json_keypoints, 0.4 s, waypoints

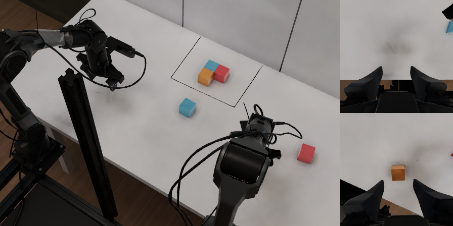R 253 -268 76, -1 1 -100, 58 -82 -1, 73. L 256 237 130, 4 -1 -100, -2 -100 1, 72. Camera -371 -396 1270, 47 29 -84, 53 -85 0
{"right": {"points": [254.9, -268.5, 196.1, 226.2, -230.0, 76.7, 279.9, -305.8, 75.5]}, "left": {"points": [251.7, 238.2, 250.0, 255.3, 191.5, 130.3, 257.2, 283.3, 129.8]}}

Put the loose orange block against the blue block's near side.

{"right": {"points": [260.4, -266.4, 191.2, 230.2, -230.1, 71.7, 285.1, -303.4, 70.7]}, "left": {"points": [247.5, 245.7, 255.1, 254.5, 197.4, 136.2, 256.1, 289.7, 134.6]}}
